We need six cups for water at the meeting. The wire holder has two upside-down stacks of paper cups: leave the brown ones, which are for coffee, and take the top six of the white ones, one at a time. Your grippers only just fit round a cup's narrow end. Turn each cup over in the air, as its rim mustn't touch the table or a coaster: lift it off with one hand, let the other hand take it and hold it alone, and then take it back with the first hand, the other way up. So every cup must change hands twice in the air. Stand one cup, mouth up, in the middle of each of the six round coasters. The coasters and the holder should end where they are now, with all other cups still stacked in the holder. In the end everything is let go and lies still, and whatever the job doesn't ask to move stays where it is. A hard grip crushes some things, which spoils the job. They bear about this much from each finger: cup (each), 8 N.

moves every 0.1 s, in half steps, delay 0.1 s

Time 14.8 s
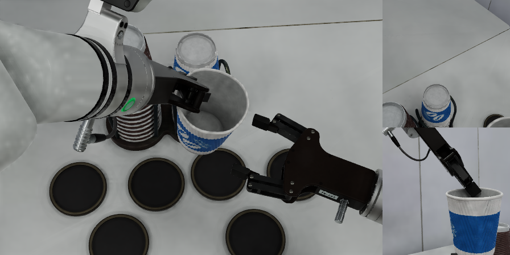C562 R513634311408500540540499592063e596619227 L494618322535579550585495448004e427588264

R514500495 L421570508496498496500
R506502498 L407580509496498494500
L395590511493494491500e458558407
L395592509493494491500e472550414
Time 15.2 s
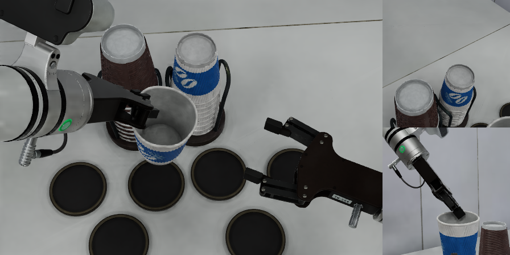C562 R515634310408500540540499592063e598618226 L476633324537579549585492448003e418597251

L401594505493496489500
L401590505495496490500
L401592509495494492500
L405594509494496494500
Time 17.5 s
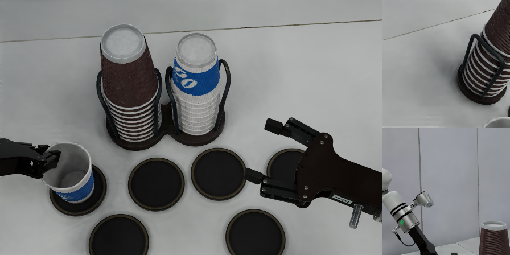C562 R515634310408500540540499592063e598618226 L444675327543578546585482450015e418606237

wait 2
L500490500
L500480500
R500500500477500508500 L500456500502502502500
R500500500459500517500 L500436498502504502500
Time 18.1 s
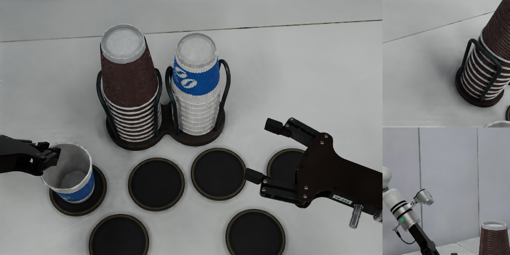C562 R515634310408500540540507591063e599618226 L444670327543577546585482450015e417605237

R502500502438500526500 L520414495502506504540
R500500502423500535500 L541400491502508506540
R502500502413500538500 L575414485503512508536
R502502502403500541500 L595432483503510508517
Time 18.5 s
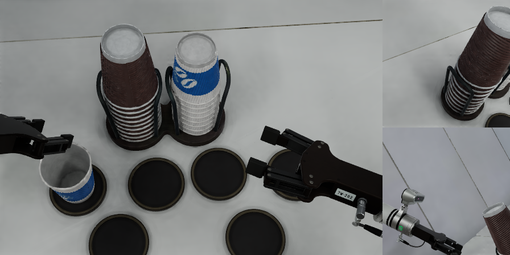C562 R515634309408499540530563571063e602616227 L453652326543578545583485446057e415603239

R504500504401500541500 L613448486504512506507e536512533
R502500502401500541500e516490507 L619454492506514506500e549512548
R502500502401500541500e512490507 L619454518504512506500
R498500500403500543500 L615450542504514506500
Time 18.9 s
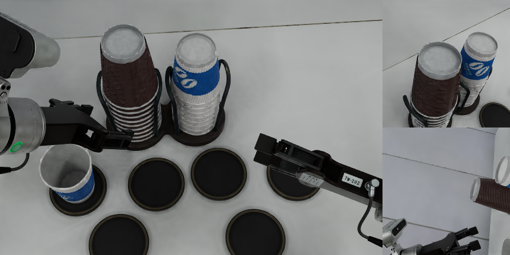C562 R515634310408500540498600496063e607612230 L478641326542580543579490440063e423601250

R500500502401500543500 L597448573506514506500
R502500504399500541500 L584450588506512506500
R504500504401500541500 L571460601506512506500
R502500502403500541500 L569470603506514506500
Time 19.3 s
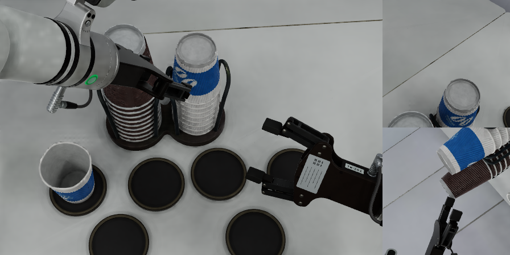C562 R515634309408500540469564429063e611609233 L492634344542581541574496433063e435591265

R502502502409500540500 L553500580504510506500e571450549
R502500504417500536500 L544520557506510504500e560472528
R500500502434500527500 L526532526502506502500
R500498502448500520500e506494504 L513524509
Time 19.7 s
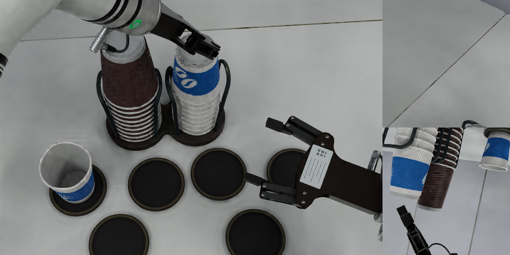C562 R515634310408500540460507408063e613606236 L499638354542581541570500429063e444585272

R500500502473500510500e500500498 L504512500
L500506500
hold
hold
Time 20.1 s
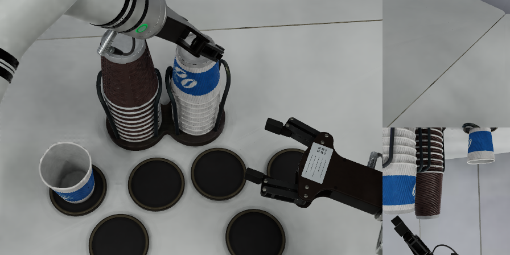C562 R515634310408500540460500408063e613606237 L499639354542581541570499429063e445585272

hold
hold
L502506500
L502514500
L500524500
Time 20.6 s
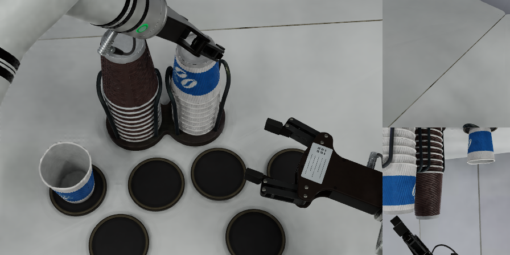C562 R515634310408500540460500408063e613606237 L500640355542581541570500429063e446586272

L498528500
L498526500
L498522498
L498516498500502502500
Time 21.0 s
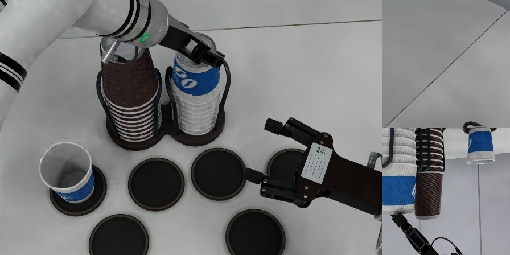C562 R515634310408500540460500408063e613606237 L500645355542581541570500429063e446587272

L498510500
L500504500500500500488
L502500500500500498488
L502502498500500498492
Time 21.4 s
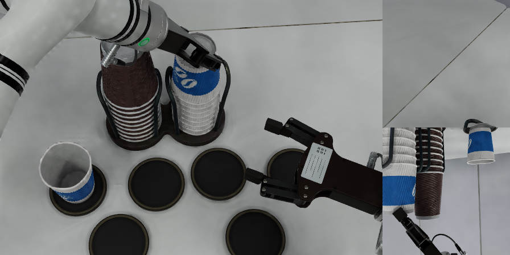C562 R515634310408500540460500408063e613606237 L500645355542581541569500428055e446587271

L498502498
hold
hold
L500490498498498500507
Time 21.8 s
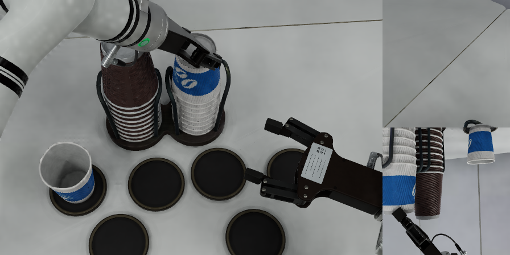C562 R515634310408500540460500408063e613606237 L500645355543581541570500428055e446587272

L500480500
L500448502
L500420504
L502390500
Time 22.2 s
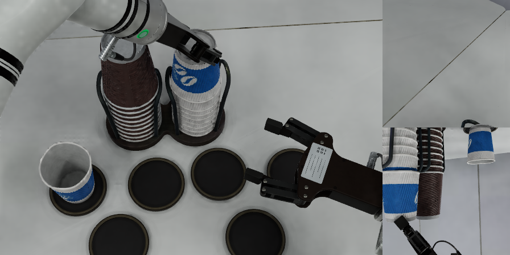C562 R515634310408500540460500408063e613606237 L499637354542581540570499429055e445584273

L501374492
L504422444500490496500
L505482398497480492500
R496500502 L497544371492480493500e482610441
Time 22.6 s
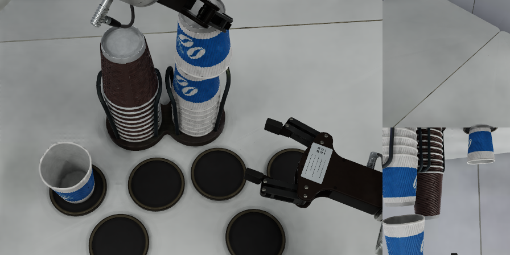C562 R515634310408500540460500408063e613606237 L501621343542580543576495435055e442584271

R490498503 L497556377493480491500e497610432
R477498508 L503552396493482491500
R469498510 L502544414494486494500
R474498506 L502526446498490496500
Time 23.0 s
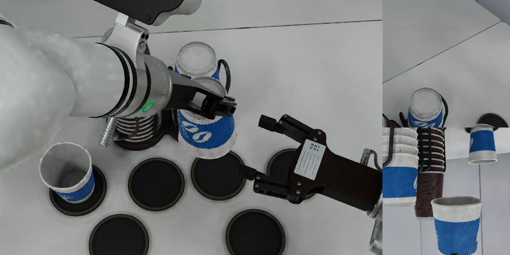C562 R511634312408500540460500408063e612607238 L501631321540580545583488446055e440601260

R482498505 L500518466498494498500
R490498501 L501506486e487504491
R494498498 L500504494e486498499
hold
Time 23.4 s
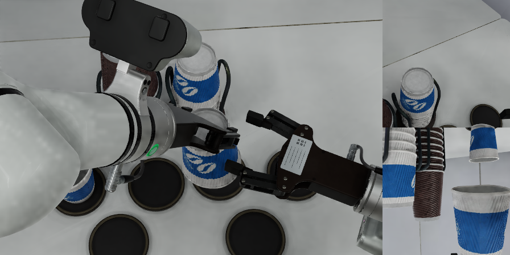C562 R510634312408500540460500408063e610608239 L501633318540580545584487448055e440605257

hold
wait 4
R490502503
R479504507
R465504512
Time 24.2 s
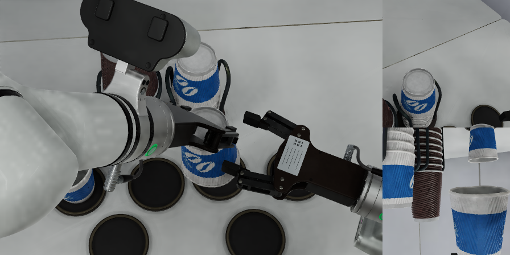C562 R508634313408500540460500408063e609609240 L501633318540579546584487448055e438604257

R455504517 Le484492503
R461500515 Le482490505
R471498510 L496498502
R483500507
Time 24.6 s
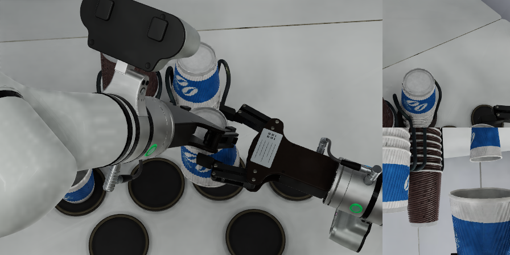C562 R500635315408500540460500408063e605611243 L501633318540579546584488448055e437603257

R488500505
R494500504502500500492
R498500502502500500492
R500498500500500502494
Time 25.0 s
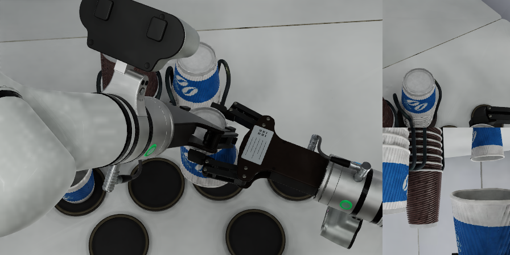C562 R499635316408500540460500408059e604611244 L501633317540580545584487448055e437603257

hold
hold
hold
R500498498500498500506 L502500500500500500514
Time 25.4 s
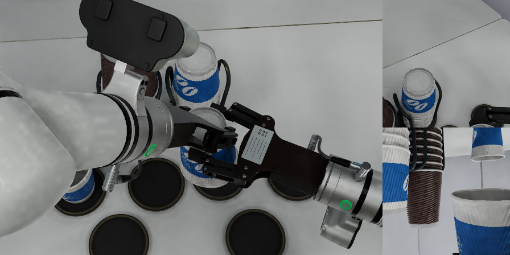C562 R499635316408500540460500408059e604611244 L501633318540580546584487448055e437603257

L502500500500500500509
L500500500500500500507
hold
hold
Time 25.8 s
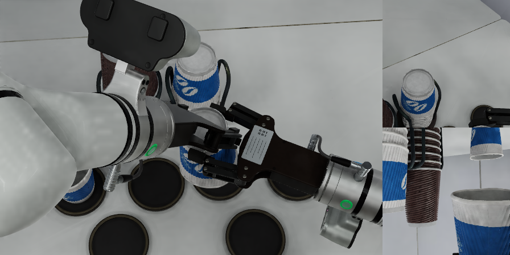C562 R499634316408500539461500408059e604611244 L501633318540579546584487448063e437603258

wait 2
L496488500
L494476498
L490442501
L486418503504500502500
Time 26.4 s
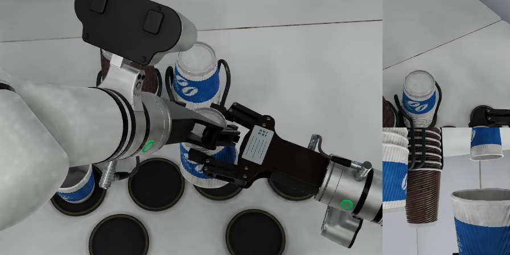C562 R499635316408500539461500408059e604611244 L500628317540580545585486448063e437599261

R500500502521502491500 L487404513508500507460
R500500502541502483500 L489406517507498511460
R498500498562500474500 L491430515507498509465
R498500496576500467500 L495454510506500504484
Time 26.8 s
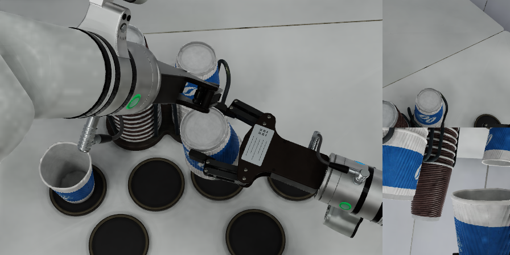C562 R499635316408500540462531413059e603612243 L497611320536579549586493449022e437588269

R498500498589500462500 L498482504502500502494e483470509
R498498496597500459500 L500492502e478476504
R496498496599500457500 L498498502
R496500496599500457500
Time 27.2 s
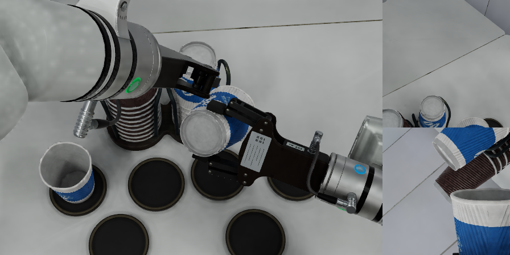C562 R499635316408501540482589458059e599616239 L497608320535579550586494449017e436583271

R496498496599498459500e466522476
R496498496599498459500e465522478
R494502494599500457500 Le484488499
R496500496599500457500 Le482486499
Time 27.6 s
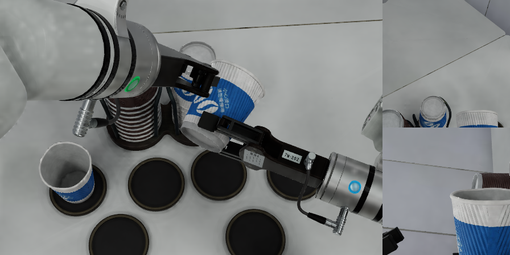C562 R499635316408500540518589541059e593619235 L497608320535579550586494449017e435582271

R496498496599500459500 L496498502
R496498496599500459500
R496500496591500462500
R498500498583500464500
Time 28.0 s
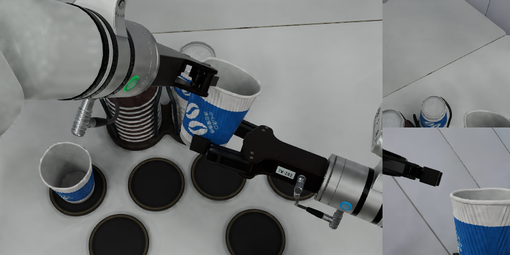C562 R499635316408500540538532587059e588621232 L497608320535579550586494449017e434581271

R498500498564500472500
R498498498550500479500
R498500498527500490500e506498502
R498498498506498496500e512496505 Le492492499
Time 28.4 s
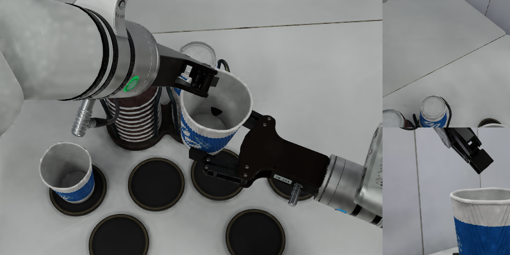C562 R499635316408499540540500592059e587622232 L497608320535579550586494449017e433581271

R504500504 Le492492499
hold
hold
hold
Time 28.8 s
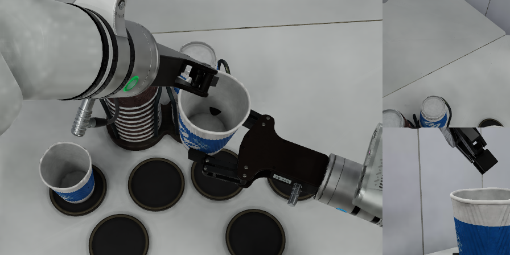C562 R499634316408500540540500592059e588621233 L497608320535579550586494449017e432581271

hold
L500508500
L498516502
L496528504
L498538504
L498532502
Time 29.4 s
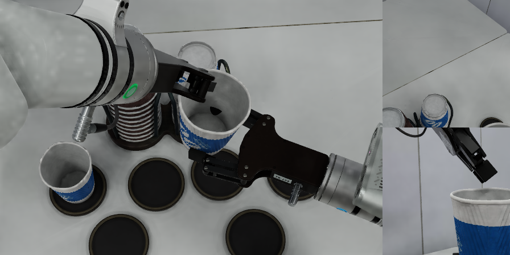C562 R499635316408500540540500592059e588621233 L496613321535579550586495449017e431583269

Re520494505 L498522500
Re522492506 L500512500
R504500504 L500510500
L502504500500500502489
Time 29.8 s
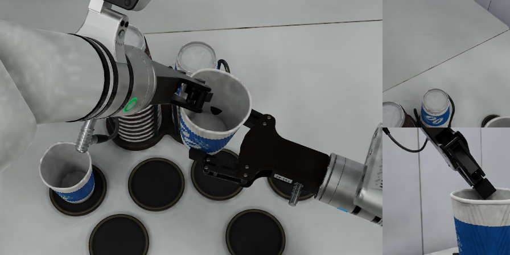C562 R499635316408500540540500592059e590621233 L496617321535579550586494449014e430586267

R496500496 L502502500500500502489
L502498500500500500494
hold
hold
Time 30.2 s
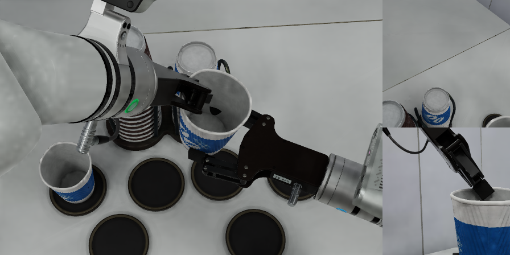C562 R499634316408500540540500592059e590621233 L496617321534580550586495450004e431586267

hold
R500500500500500500514
R500500500500500500505
hold
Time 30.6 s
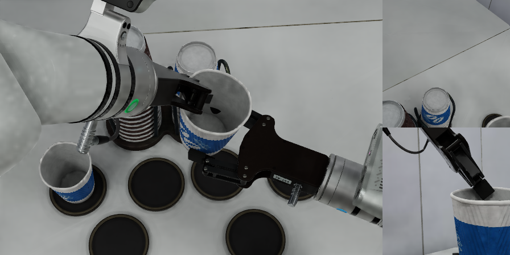C562 R499634316408500539539500592062e590620233 L496617321534580550586495450004e431586267

hold
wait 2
R508500499
R517502493
R537504485
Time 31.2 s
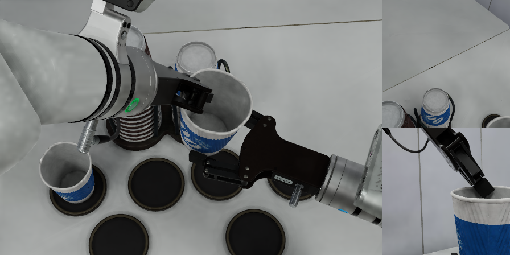C562 R500635315408500540540500592063e592620232 L496617321534580550586495450004e431586267

R554504478e536488476
R564500476e540486473 L494510498
R564496476 L486518495
R545494485 L467542486498500498500
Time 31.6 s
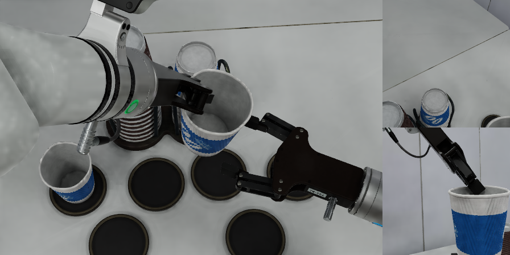C562 R512635311408500540540500592063e597618229 L495618321535579550586494449004e428589264

R529496490 L453560479
R512496495 L434588469494498496500
R504498498 L424600465494498494500
L415610460493496491500e462578361
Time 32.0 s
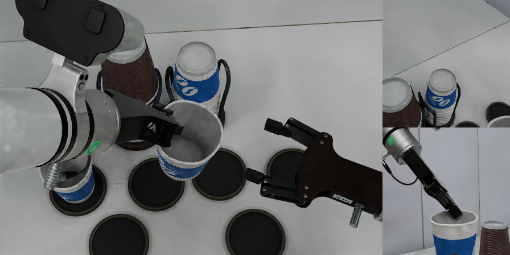C562 R515634310408500540540500592063e599617227 L484632316538579549585491448004e421599249

L415610458495496492500e478566356
L419614458493494491500
L421614458493494491500
L438608466495496492500
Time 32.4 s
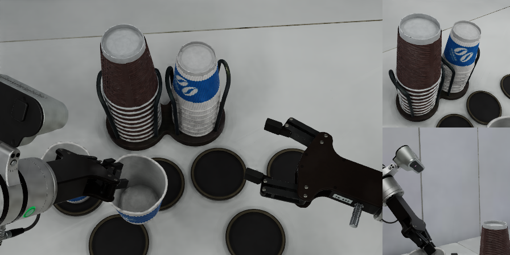C562 R515634310408500540540500592063e599617227 L467657308542578547584486448004e417609224

L452600471494496494500
L475576480496496496500e525518462
L487558489e526518478
L496540496
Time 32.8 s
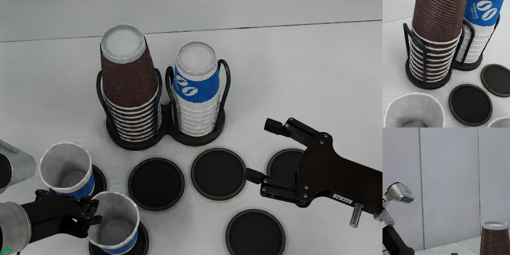C562 R515634310408500540540500592063e599617227 L462670305543577546585483450004e419612215

L498532496
L500520496
L500514496
L498508496
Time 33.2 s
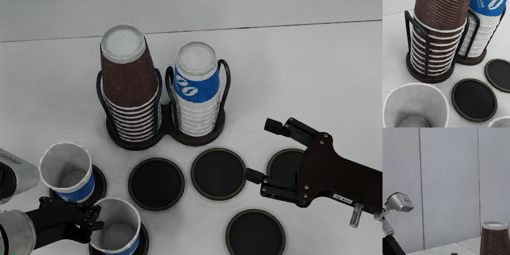C562 R515634310408500540540500592063e599617227 L462674305543577547585482450004e421613213

L498506496
L498504496
L498504498
L500504498
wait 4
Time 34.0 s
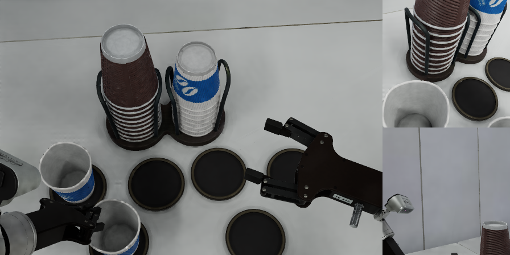C562 R515634310408500540540500592063e599617227 L462675305543577546585482450004e421613213

L498500498500500500512
L500500498500500500512
L500500500500500500509
hold
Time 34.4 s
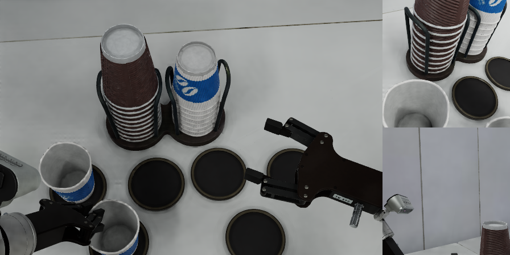C562 R515634310408500540540500592063e599617227 L462675305543577546585483450015e421613213

hold
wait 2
R498502506498504498500 L500488500
R495502512496506494500 L500476500
R488508529491508485500 L506450502508504497500
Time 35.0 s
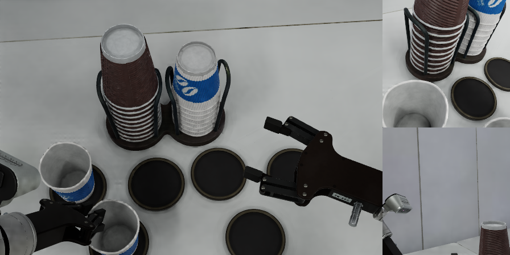C562 R514634311409502541541501591063e601616227 L462673304543577546585482450016e421613212

R485512543485512479500 L516432505515508491500
R480512561482516471500 L528428504525512482540
R477518571480518465500 L538432505534516476540
R488504553494512475500 L522462502519508483536
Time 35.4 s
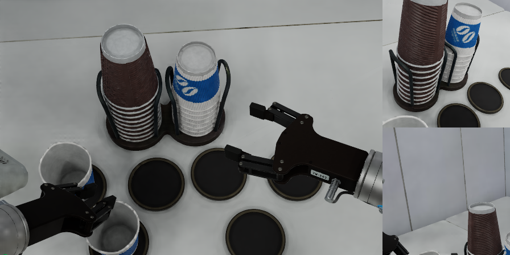C562 R509638321416526548552511585063e608609236 L468658306556563554577484438047e420612209

R499508542500508478500 L526464504508496470517e527514484
R494512532491508481500 L518474503506496476506e525514490
R495478536507504484500e494488532 L510490499501498488500
R486472559504508478500e436572492 L520474501504498476500
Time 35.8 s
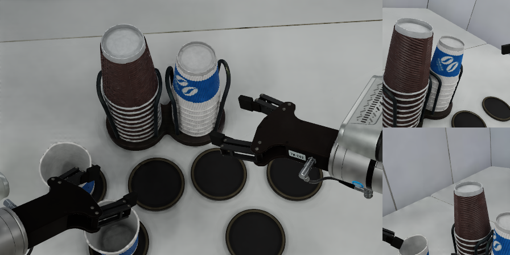C562 R507635328421534551556507583063e612598253 L472654306563553557575477439063e424614206

R492522531489512479500e437570490 L520474501504496476500
R483522547486514473500 L530466502493492457500
R469516564476518468500 L540452505484490437500
R457508573476516464500 L548442507474492420500
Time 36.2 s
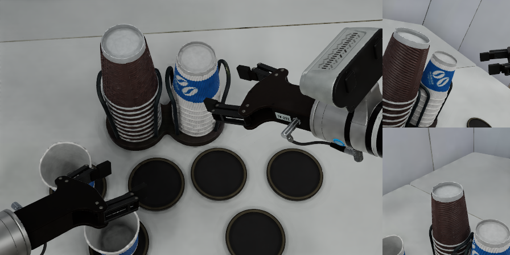C562 R505641339436556553568507573063e598603260 L477646307573534559568452444063e427616207

R455506569477514462500 L552440508466496415500
R460500559482514469500e382440586 L544446507455498421500
R463494547486510475500e392444559 L538452507447502424500
R472502526489506485500 L524468504437502431500
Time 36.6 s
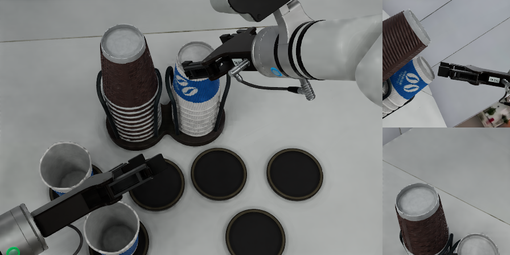C562 R499643352458577549577501564063e577593278 L486636309583505555521405476063e431618213

R479496515495502492500 L518478501430502437500
R490500505 L508490501424502444500
R496498502 L502496500420502446500e474490500
L498500502419500448500
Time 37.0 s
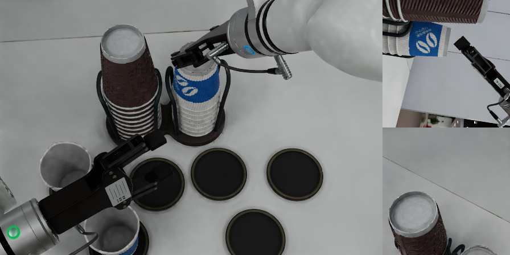C562 R497643354461579548577500563063e571589281 L489634308585500553483405527063e429617215

L496500502417500448500
L496500502419500450500
L496500500419500452500
L498498500427500455500
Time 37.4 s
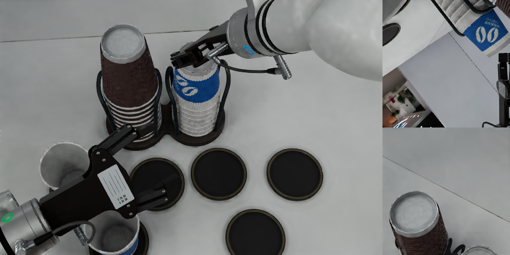C562 R497643354461579548577500563063e571589281 L489634308585500553454452574063e425615215

L496498500435500459500
L496500502448500468500
L498500502460498475500
L498500502479498486500
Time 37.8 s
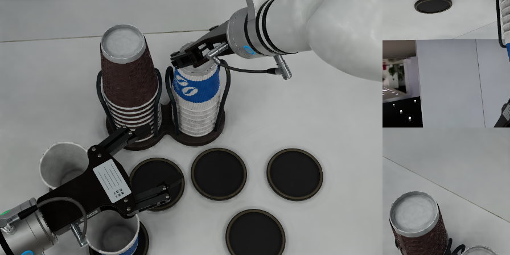C562 R497643354461579548577500564063e571589281 L488634309585500553447498585063e422614215

hold
hold
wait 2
R498508500
R498514500
